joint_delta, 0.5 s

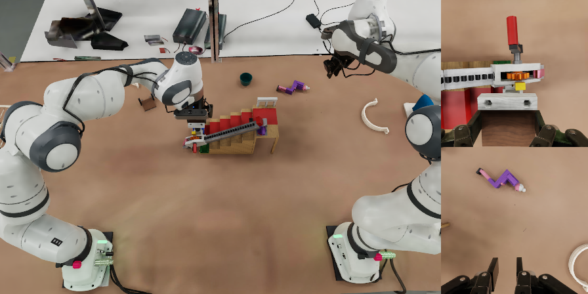R joints -24 16 30 -100 -7 113 -11, 621 -480 286, 0 1 -100, 35 -94 -1, 27. L joints -24 27 -22 -100 11 123 134, 479 85 178, -4 0 -100, 4 100 0, 68. Camera -157 -10 1206, 44 0 -90, -2 -100 -1

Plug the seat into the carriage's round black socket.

R500500500500500500500499 L496479502459513540473460
